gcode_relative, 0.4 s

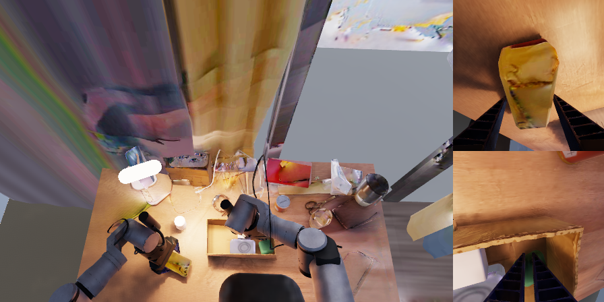R 363 -105 27, 0 -34 -94, -1 -94 34, 12. L 268 244 25, -11 -24 -97, 91 -41 0, 70. Camera 72 35 1328, 46 1 -89, 3 -100 0

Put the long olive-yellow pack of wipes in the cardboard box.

T1 G91 G1 X-2.1 Y2.7 Z5.7 A0.0 B0.0 C0.0 S12.4
T2 G91 G1 X1.3 Y0.3 Z-0.2 A0.1 B-0.2 C-0.3 S11.9
